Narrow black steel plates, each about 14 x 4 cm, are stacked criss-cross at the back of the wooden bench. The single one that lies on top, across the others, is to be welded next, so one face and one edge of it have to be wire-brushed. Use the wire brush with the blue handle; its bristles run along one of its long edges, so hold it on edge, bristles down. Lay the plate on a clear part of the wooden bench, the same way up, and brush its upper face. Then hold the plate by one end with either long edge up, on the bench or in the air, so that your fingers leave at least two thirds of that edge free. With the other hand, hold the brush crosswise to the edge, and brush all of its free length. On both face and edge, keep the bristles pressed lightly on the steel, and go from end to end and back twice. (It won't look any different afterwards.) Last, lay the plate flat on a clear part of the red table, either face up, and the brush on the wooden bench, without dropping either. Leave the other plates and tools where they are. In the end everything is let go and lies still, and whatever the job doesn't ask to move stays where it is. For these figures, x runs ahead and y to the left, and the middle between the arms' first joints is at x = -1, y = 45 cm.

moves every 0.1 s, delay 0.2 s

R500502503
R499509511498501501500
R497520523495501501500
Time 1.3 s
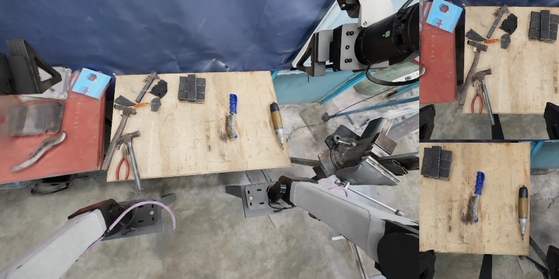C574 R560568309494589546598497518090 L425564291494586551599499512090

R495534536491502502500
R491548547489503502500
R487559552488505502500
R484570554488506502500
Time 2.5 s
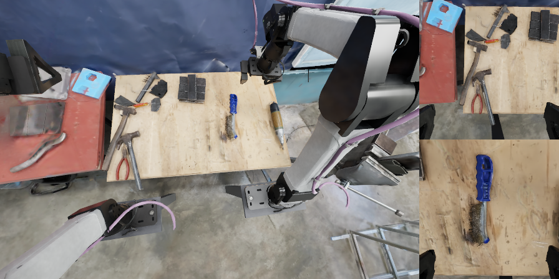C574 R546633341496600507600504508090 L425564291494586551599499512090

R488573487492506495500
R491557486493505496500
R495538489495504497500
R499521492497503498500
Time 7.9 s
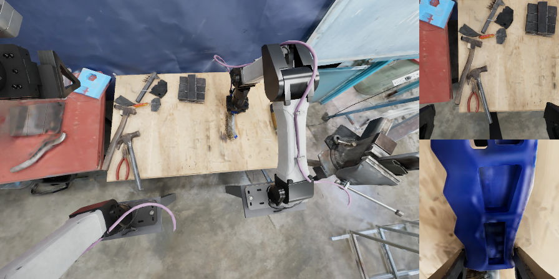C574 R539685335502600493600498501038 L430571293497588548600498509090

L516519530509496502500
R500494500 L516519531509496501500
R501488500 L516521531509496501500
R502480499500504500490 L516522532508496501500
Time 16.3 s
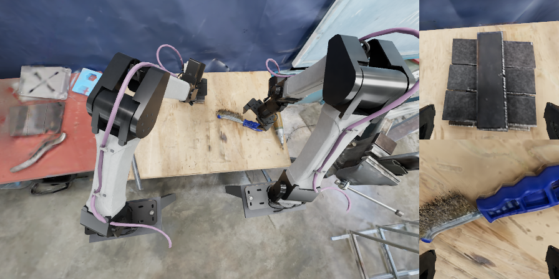C574 R554667321479598504579519442089 L487660357495574567600502505090

R498490511525417495500
R498490511525417495500
R498490511525417495500
R498490511524421496500
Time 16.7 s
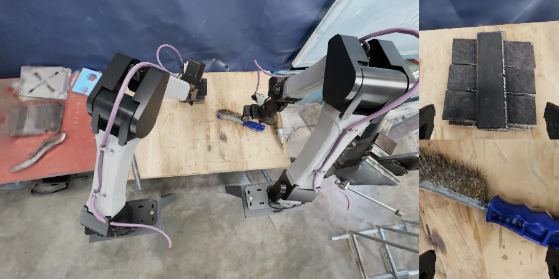C574 R555668318478597506596521518089 L487660357495574567600502505090

R498490511523426496500
R498490511520438497500
R497490511518448497500
R497490511513465499500
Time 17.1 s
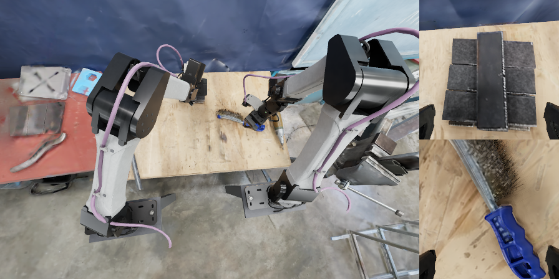C574 R558669317476597506559510580089 L487660357495574567600502505090

R497490511510478499500
R498490511508488500500
R498490511506493500500
R498490511506495501500
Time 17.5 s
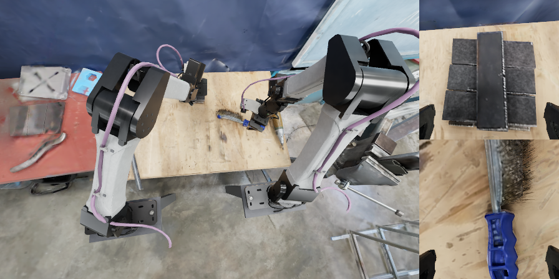C574 R559669317475597506530502595089 L487660357495574567600502505090

R497490511505496501500
R498491510505498501500
R498493508503499501500
R498497506
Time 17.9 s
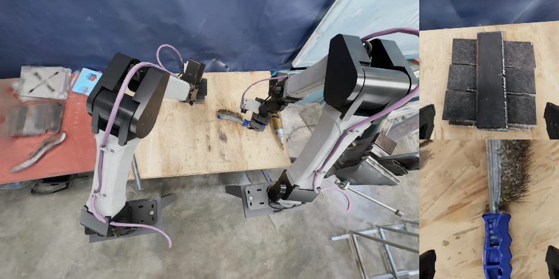C574 R560668318475596507526500597089 L487660357495574567600502505090

R498499504
R498499503
hold
hold
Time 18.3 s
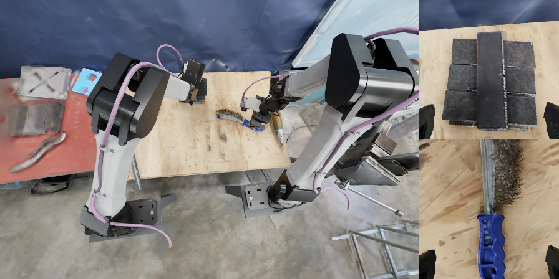C574 R559666320474596509525498597089 L487660357495574567600502505090

hold
hold
hold
hold
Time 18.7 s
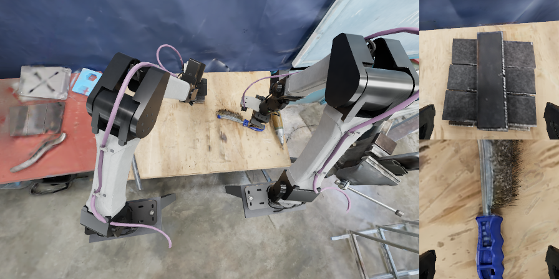C574 R559666320474596509525497597089 L487660357495574567600502505090

hold
R500506499501500502489 L500504502500500499489
R499510499501500504489 L501508505500500499489
R499521499503500510482 L501518512501500500483
R498533496503500515488 L501526517501500500488
R500531493502500512494 L501520513501500500494
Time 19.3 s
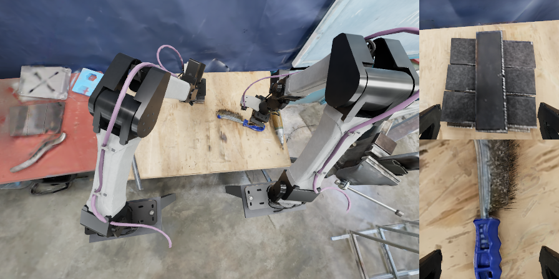C574 R558666322472595512525496597076 L488662358496575566600502504077

R498529493503499512500 L500518513
R495523497505498511500 L501513514
R494525497504498511500 L503512517503501499500
R497521494502499508500 L501510511
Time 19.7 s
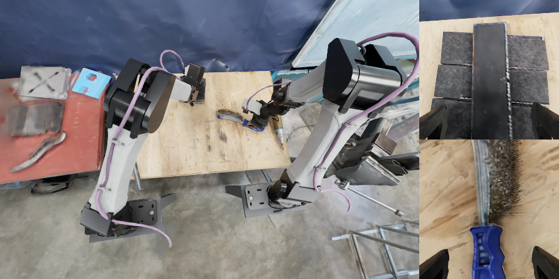C574 R559674321461591514527497596067 L488670362495575566600502505068

R498517497502499506500 L501510506
R498514500502499504500 L501508506
R498515498501499503500 L502507508
R498517495500499503500 L502507507
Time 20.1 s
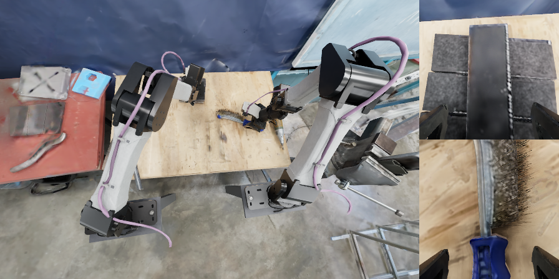C574 R557679321454587516527496596067 L488674364495575566600501505068

R498516493 L501506507
R499514494 L501503505
R499513494 L501503506
R499514495 L501504505
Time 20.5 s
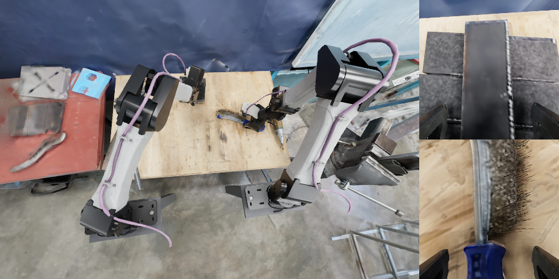C574 R557682322452586517526495596067 L488677365496575566600501505068

R499513494 L501503505
R499512493 L500502504
R499510492 L500499504
R499509492 L500499503
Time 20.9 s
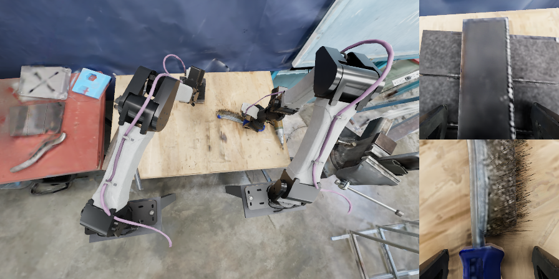C574 R557683323452586518526495596067 L488679366496575566600501505068

R499509492 L500499503
R499509491 L501499503
R499508492 L501499502
R500504495
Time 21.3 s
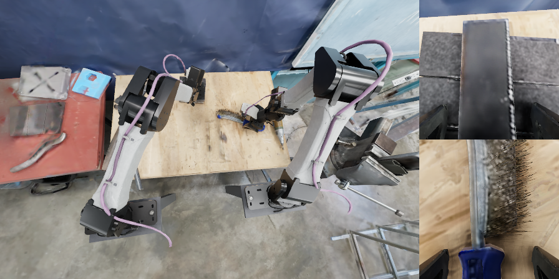C574 R556684322452586517526495596067 L488679366496575566600501505068

R501501498
hold
R500500498
R500500498
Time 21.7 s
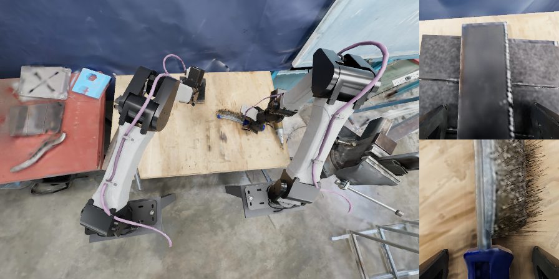C574 R556685321451586517526496597067 L488679367496574567600501504068

R499500498
R499500498
hold
hold
hold
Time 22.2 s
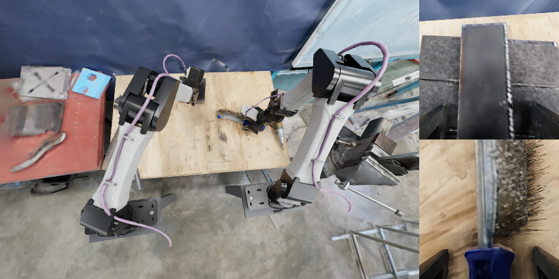C574 R556686321451586517526496597067 L488679367496574567600501504068

hold
R500500500500500500460 L500500500500499500460
R500500500500500500460 L500501500500499500460
R500500500500500500460 L500501500500500500460
R500500500500500500462 L501501500500500500460
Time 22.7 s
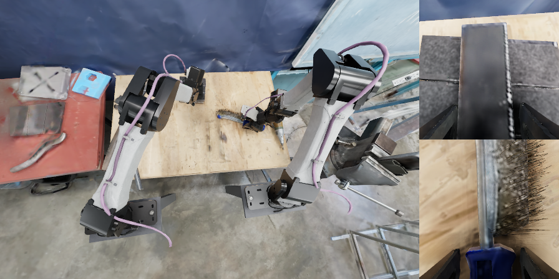C574 R556686321451586516526496597043 L488679367496574567600501505046

R500500500500500500462 L501500500500500500460
R500500500500500500462 L501501500500500500460
R500493500
R500487500
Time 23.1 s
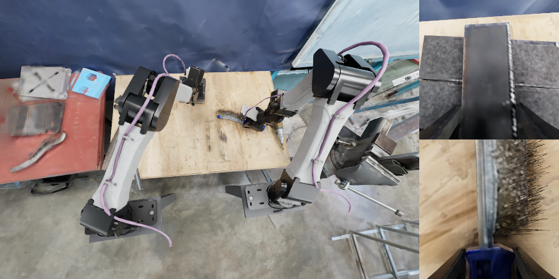C574 R556686320451586516526496597038 L488679367496574567600501505043

R499474501499501501490 L504486510505500498490
R499462503499503501490 L507472520510499497490
R499459509498508502490 L508460524512499496490
R499463511496513504490 L510448527514499495490
R497475509492518507490 L511436524514500495490
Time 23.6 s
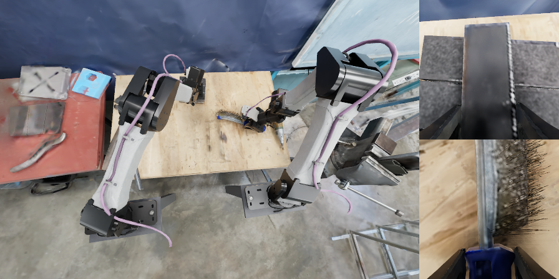C574 R556681319451586515527499596038 L488679367496574567600501505043

R495482505489521509490 L512425521514502496490
R495485505491517507490 L512425521513502496490
R497486507495511505490 L512426526515501495490
R499487508499506503490 L513428532517500495490
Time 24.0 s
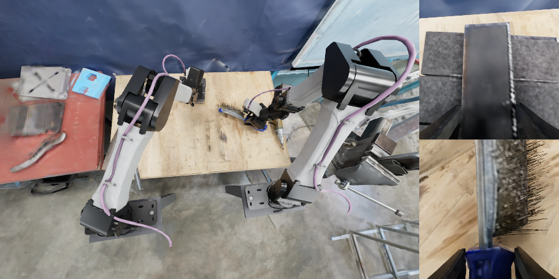C574 R555675320450585516540507591038 L487678365496575566600502504043

R499487510501504502490 L513430533517500495490
R500487510502503502490 L512430533517500495490
R500487510503502502490 L512430533517500495490
R500488510503501501490 L512432532517500495490
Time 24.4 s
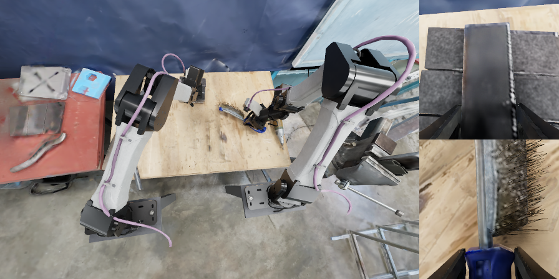C574 R554675319449585515546512588038 L487677364496576565600502504043

R499490509499508503490 L515435519515505495490
R498492508494514505490 L516445504512510497490
R497493506491519507490 L519464484507517499490
R497493507490521508490 L523482472503522500490
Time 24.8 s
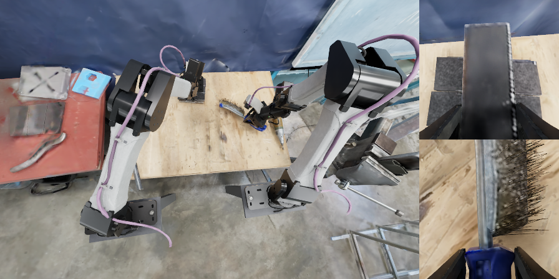C574 R553672321448583518549513586038 L489666368499571571600500502043

R497493507489523508490 L527494464501526500490
R497492508489523509490 L529496462502528500490
R497492508489523510490 L530491464504528499490
R497492508490522511490 L532484469506528497490
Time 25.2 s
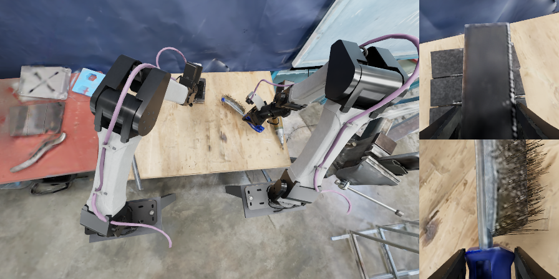C574 R551670322445581519564526572038 L491663357510572569599502483043

R497493509491519513490 L533480472508529496490
R497492509491517516490 L534479472509529495490
R496492509492515519490 L533482469509530494490
R495494508491513521490 L532486465508530494490
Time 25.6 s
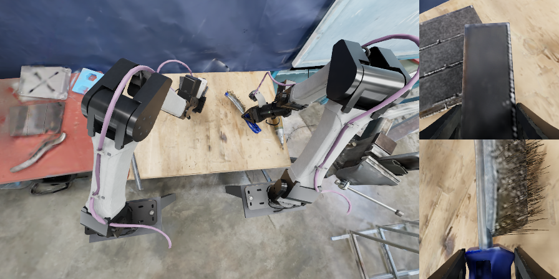C574 R549666324441578522574541553038 L495665343525574562591503459043

R494500501493508517490 L527487477507523494490
R492504497491507518490 L527488475506523494490
R491504494490508520490 L528486473507525494490
R493505496492506516490 L525485479507520493490
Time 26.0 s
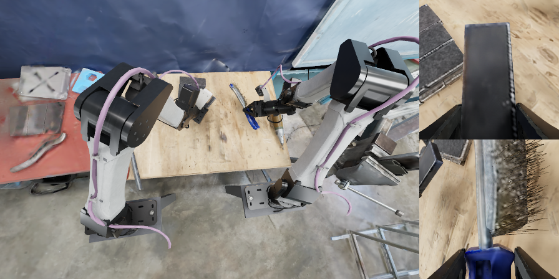C574 R548662328432568527572556541038 L500666332539573556579504439043

R494504498492507517490 L525493478506520493490
R494502499491507519490 L525500478505519493490
R493502499490509522490 L521513482504516493490
R493501498489510524490 L517527485502513494490
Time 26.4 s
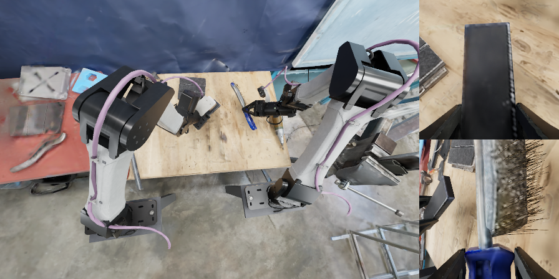C574 R547660329424558528564570531038 L503665326548570552569506428043

R492500498489510524490 L513538487500510495490
R493500501491510523490 L510543488498507496490
R494501502494508518490 L507536487497506497490
R496502501496505514490 L507525488497505497490
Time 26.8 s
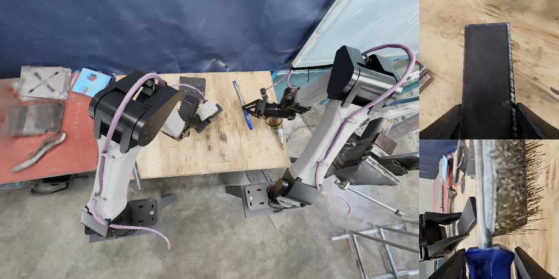C574 R545657329416544531551585517038 L505671324553568550563508423043

R496504498497503510490 L507518489497505496490
R497507496498502507490 L508514490497505496490
R498509496499501505490 L506516488496505497490
R498510495500501503490 L504518485495504498490
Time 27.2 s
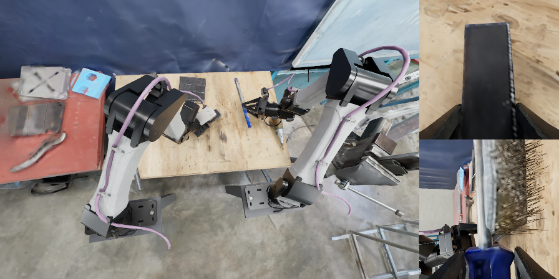C574 R544655331413535534540591510038 L504678322552571548562507422043

R498511493 L503519483494504498490
R498511493 L502521481493504499490
R498509494 L501521480492504499490
R499505496 L500522479492504500490
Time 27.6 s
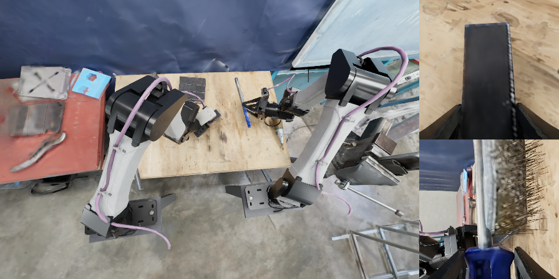C574 R544655332412533535538592509038 L504679322552571548562507422043

L500522479492504500490
L500521480492504499490
L501520480492504499490
L501519481493504499490
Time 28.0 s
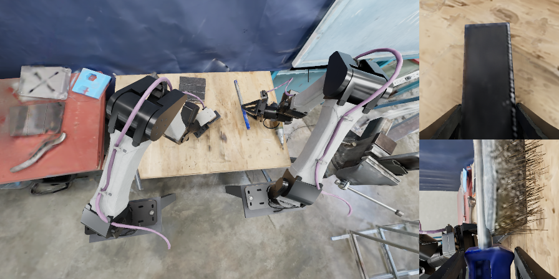C574 R544657330412532535537592509038 L504680321552572547562506422043

L501519482493504499490
L501518482493504499490
L502516483494503499490
L503508489496503498490
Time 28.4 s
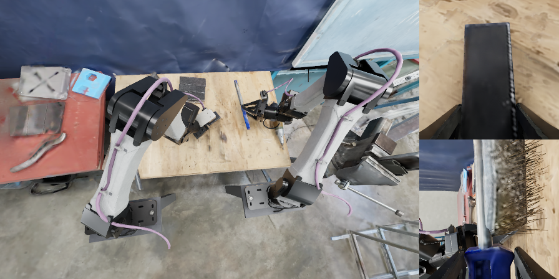C574 R544657330412532535537592509038 L503682320551573545562505422043

L504502495498502498490
L503500497
L502500498
hold
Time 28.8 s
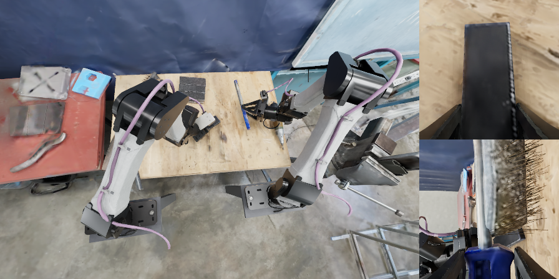C574 R544657330412532535537592509038 L503684316553574541560501420043

hold
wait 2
L499501501500499500523
L499500501500499500523
L499500501500499500520
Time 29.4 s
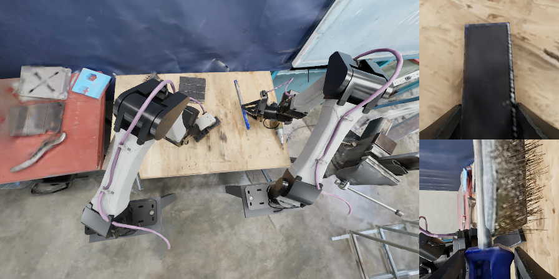C574 R544657330412532535537592509038 L504684316554574541559501419043

L493507494497499503500
L490511490495499504500
L490511489495499504500
R497502498500499500490 L487505487495499504500
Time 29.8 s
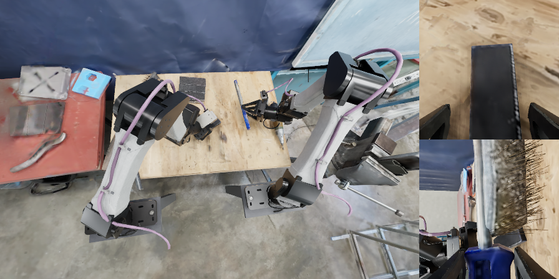C574 R544657330412532535537592509038 L506682319557570543559502419064

R494503495499497500490 L486498486496499504500
R485506489499494500490 L481486485498499502500
R478509484499492500490 L478472489502500499500
R472513479500489500490 L472468490506500495500
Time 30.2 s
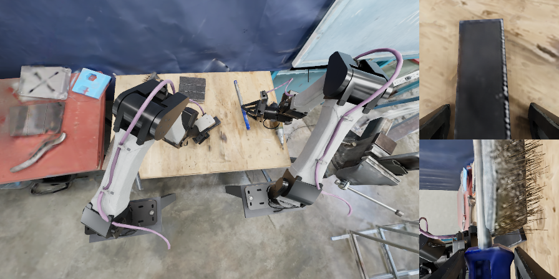C574 R544657329412532534537592509038 L503684313555574539559499419064

R468514476499488500490 L470471489508500493500
R468515474499488500490 L470475487510501491500
R470513475499488500490 L474476487511502490500
R479510482500492500490 L486476498512503491500
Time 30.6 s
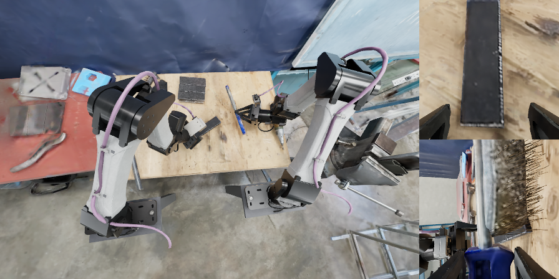C574 R536660324409532525536592513038 L492678305555574540561497421064

R482510484500493500490 L490476502513503491500
R484510486500494500490 L491478502512504492500
R483511487500493500490 L487481497510503493500
R486509489500494500490 L490487497507503495500
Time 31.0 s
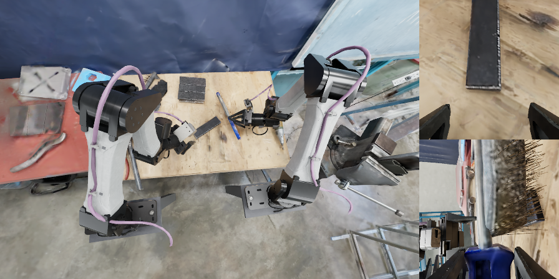C574 R530662318407532516535593515038 L486674301560567544561497421064

R489509492501495500490 L495490498507503496500
R491509494501496500490 L497493499506503497500
R491510495501496500490 L496495499505502498500
R491510495500496500490 L495498496503502498500
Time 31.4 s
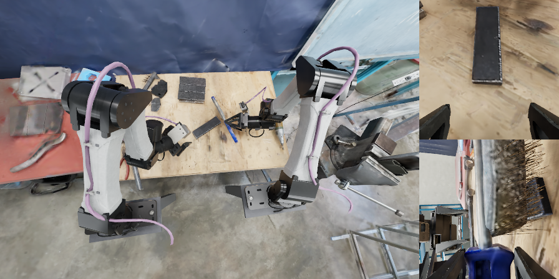C574 R526665314406532511534593517038 L482670300563562547561499421064

R492509497501497500490 L495500494
R493509498 L496501495
R493509498501497500490 L497502496
R494508498 L498502497
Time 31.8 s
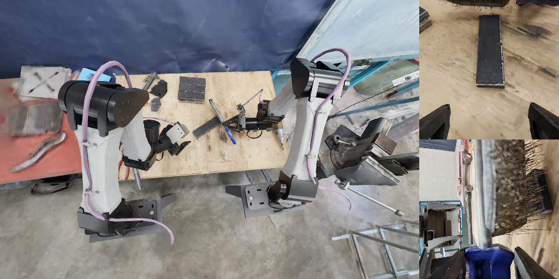C574 R525667312406532509533593518038 L481669300565559549560500420064

R495506499 L498503497
R496503499 L498503497
R496502499 L498503497
R496502499 L498503497
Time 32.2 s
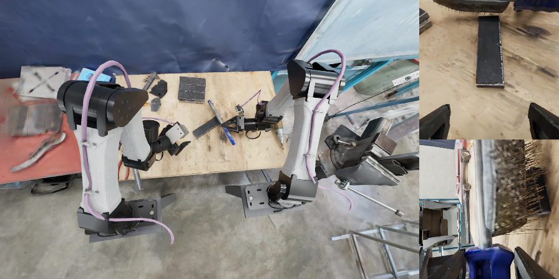C574 R524669312406532508533593519038 L481668300565558549560500420064

R497503499 L499502498
R497502499
R499502499
hold
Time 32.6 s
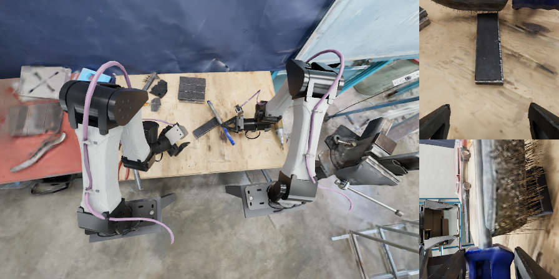C574 R523669312405532507533593519038 L481669299565558548559500419064

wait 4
R500505500500500499490
R500509499500499498490
R500512500
R500512501
R490509492500495498490
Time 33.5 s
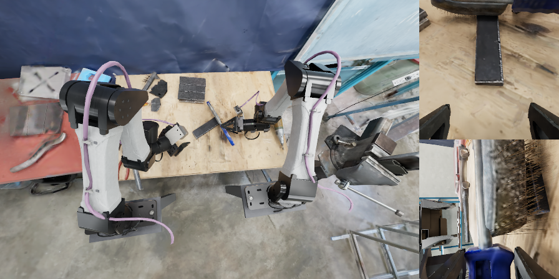C574 R523671311405532506532593519038 L481669299566558548559500419064

R479508483499490497490
R471508475499486497490
R468507471498485496490
R470507471498486496490
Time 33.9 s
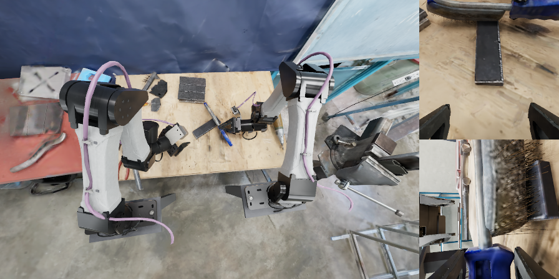C574 R519672310405530501530593523038 L481669299566558548559500419064

R472506472498486496490
R472507472498486496490
R472506473499486496490
R471506474499487495490
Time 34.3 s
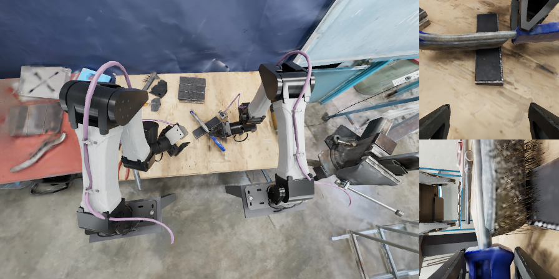C574 R508672301406530485525593528038 L481669299566558548559500419064

R471506475499487495490
R493508493499497495490
R516509511499506495490
R533509525499514496490
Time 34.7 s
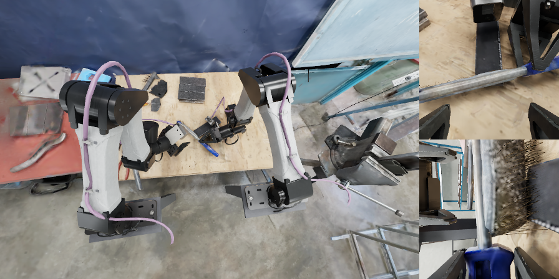C574 R498672292409530470520593531038 L481669299566558548559500419064

R540509530500516495490
R540509527500516494490
R538509523500514494490
R537509521499514494490
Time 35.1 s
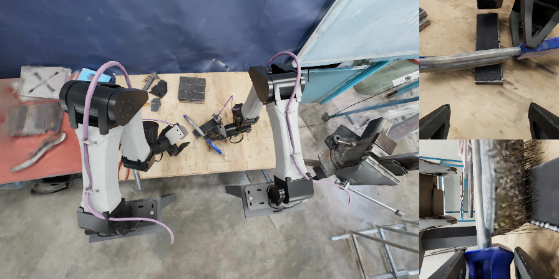C574 R506672299406528482523594527038 L481669299566558548559500419064

R538509522499514494490
R537509522499514494490
R537509523499514494490
R515508507499505494490
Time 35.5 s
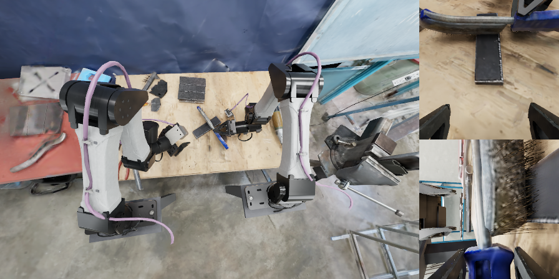C574 R516672307404528497527593523038 L481669299566558548559500419064

R493506492499496494490
R475506480499488494490
R467506473498484494490
R467506471498484494490
